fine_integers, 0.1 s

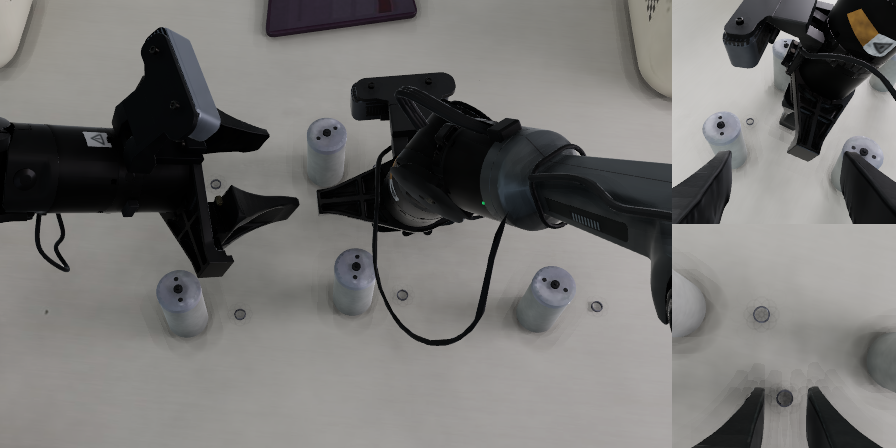R 372 -93 26, 37 2 -93, 10 -99 2, 24. L 333 29 141, 30 -79 -53, -94 -35 0, 61. Camera -2 -6 701, 46 -3 -89, -1 -100 3
37197,-9284,2561,-30777,-1620,-5924,2442,33319,2936,14105,19320,-13375,10734,6084

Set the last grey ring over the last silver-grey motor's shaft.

37202,-9269,2555,-30769,-1639,-5939,2532,33315,2936,14078,19314,-13352,10731,6170
